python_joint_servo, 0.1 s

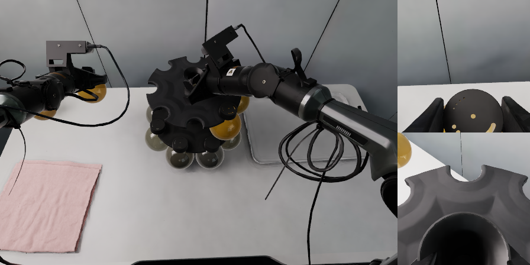R joints 31 106 -82 32 20 -38, 439 5 251, 59 57 -56, 69 -72 0, 37. L joints 0 103 -66 0 0 0, 514 305 203, 84 -1 -54, -1 -100 0, 41. Camera 1 16 687, 55 -3 -84, -3 -100 2
right.servo_j([0.548, 1.848, -1.437, 0.554, 0.344, -0.660])
right.gripper.move(0.037)
left.servo_j([0.004, 1.802, -1.145, 0.008, 0.000, -0.007])
left.gripper.move(0.041)

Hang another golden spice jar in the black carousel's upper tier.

right.gripper.move(0.035)
left.servo_j([-0.059, 1.720, -1.097, 0.014, 0.033, -0.004])
left.gripper.move(0.036)
